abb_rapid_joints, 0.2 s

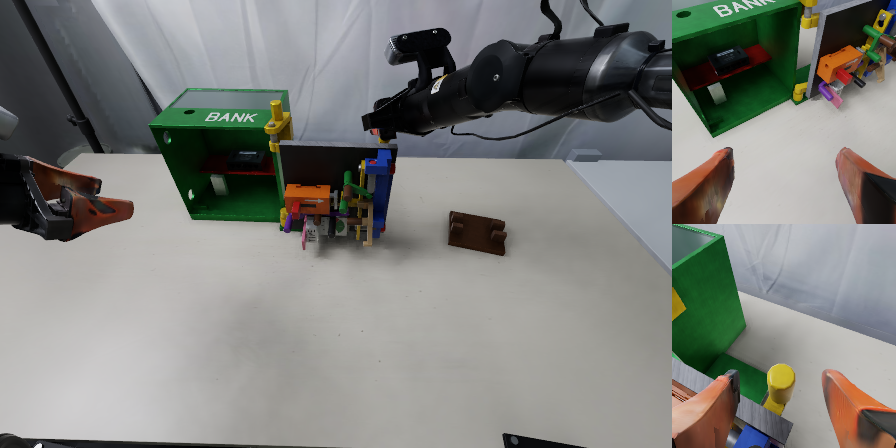R joints 21 96 -73 9 17 -8, 454 -104 258, 76 34 -56, 40 -92 -1, 59. L joints 40 68 -41 -61 63 97, 282 278 240, 66 -49 -57, -59 -80 0, 69. Camera -14 -12 481, 72 0 -70, 0 -100 0
T_ROB_R: MoveAbsJ [21.1,96.4,-72.8,8.9,17.3,-8.3], vmax, fine, tool0;
T_ROB_R: g_MoveTo 59.3;
T_ROB_L: MoveAbsJ [39.7,68.4,-40.7,-61.5,62.6,97.1], vmax, fine, tool0;
T_ROB_L: g_MoveTo 69.4;

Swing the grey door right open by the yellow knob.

T_ROB_R: MoveAbsJ [24.0,90.3,-65.7,13.0,15.8,-10.0], vmax, fine, tool0;
T_ROB_R: g_MoveTo 17.6;
T_ROB_L: g_MoveTo 69.6;
